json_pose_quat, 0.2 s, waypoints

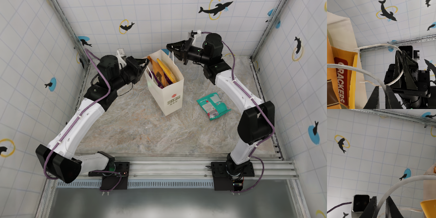R 426 -3 407, 39 92 1, 16 -6 -99, 7. L 352 92 399, 76 -63 -18, -3 -31 95, 6. Camera -174 0 943, 49 3 -87, 1 -100 -3
{"right": {"position": [0.426, -0.003, 0.407], "rotation": [0.682, -0.698, 0.083, -0.201], "gripper": 0.007}, "left": {"position": [0.352, 0.092, 0.399], "rotation": [0.540, 0.731, 0.235, 0.344], "gripper": 0.006}}

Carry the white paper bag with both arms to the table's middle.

{"right": {"position": [0.425, -0.013, 0.389], "rotation": [0.683, -0.697, 0.087, -0.200], "gripper": 0.000}, "left": {"position": [0.355, 0.082, 0.375], "rotation": [0.539, 0.724, 0.241, 0.357], "gripper": 0.000}}
